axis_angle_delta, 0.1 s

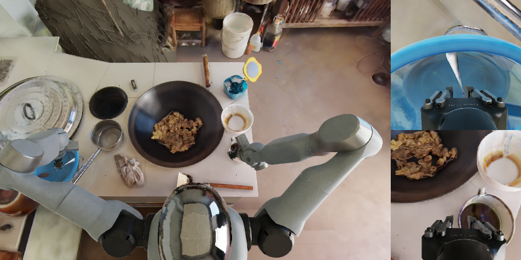R 387 -173 78, 37 19 -91, 44 -90 -1, 30. L 316 713 70, -12 41 -91, -96 -28 0, 25. Camera -12 -9 1210, 42 2 -91, 0 -100 -2

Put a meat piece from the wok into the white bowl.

right position: 0.2 -0.1 0.2; rotation: -0.09 -0.93 -0.36 0.2; gripper: 3.1
left position: 0.0 -0.1 0.1; rotation: -0.82 -0.53 0.21 0.3; gripper: 2.5
